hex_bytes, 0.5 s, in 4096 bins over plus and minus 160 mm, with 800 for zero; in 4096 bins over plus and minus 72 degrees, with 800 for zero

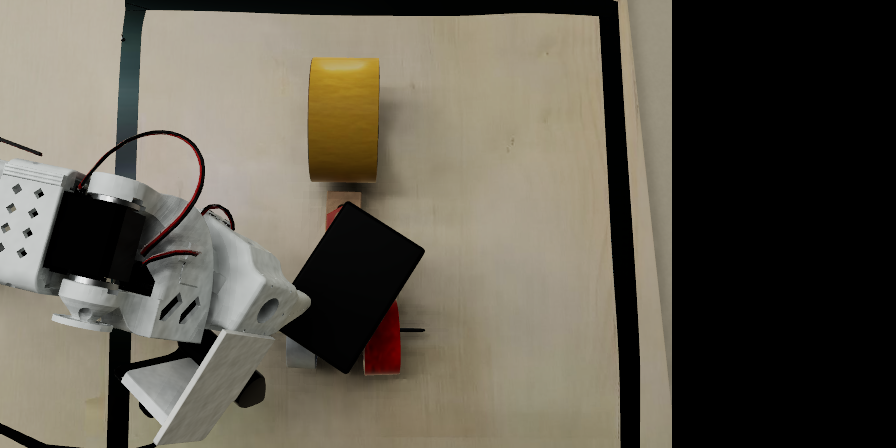R -39 430 21, 41 91 -9, 72 -39 -57, 71. Camera 549, -1 99 14, 100 1 0

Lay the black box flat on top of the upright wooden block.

7B273D79F80080080060F
